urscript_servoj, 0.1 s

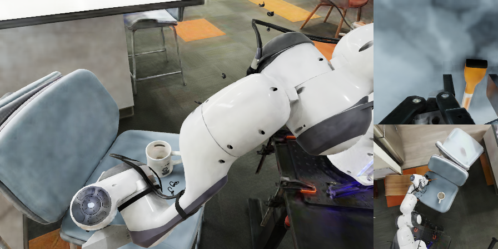R joints 34 80 -23 -65 -11 144 96, 723 159 25, 24 -41 -88, 86 52 -1, 36. Camera 467 521 750, 3 -74 -68, -100 -9 4
servoj([0.5958, 1.3910, -0.3982, -1.1409, -0.1937, 2.5123, 1.6781])
rq_move(152)

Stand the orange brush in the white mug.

servoj([0.5872, 1.4206, -0.3960, -1.0993, -0.1885, 2.5071, 1.6876])
rq_move(151)
